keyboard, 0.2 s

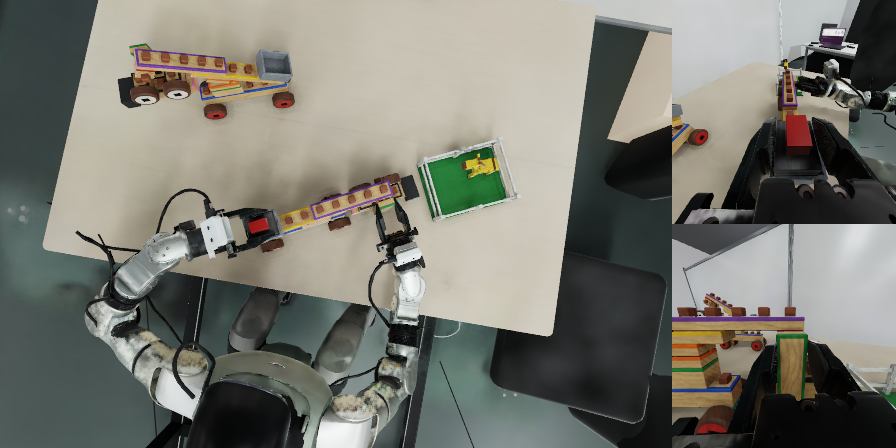R 104 797 92, -31 -27 91, 95 -1 32, 31. L -124 716 50, 92 26 29, 30 0 -95, 40. Camera 935, 0 100 7, 100 0 0

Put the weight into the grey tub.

R> x31 L> r1 x1
